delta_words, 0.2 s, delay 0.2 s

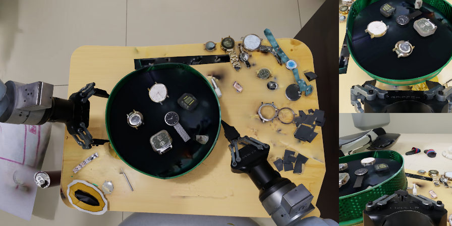R 74 616 87, -47 39 79, 87 7 49, 0. L -191 624 100, 52 85 -1, 0 -1 -100, 103. Camera 694, -8 98 18, 100 8 0

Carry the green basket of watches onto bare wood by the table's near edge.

R right 28 up 8 near 53 cw 3 tipleft 2 L right 71 up 9 near 32 cw 6 tipright 3
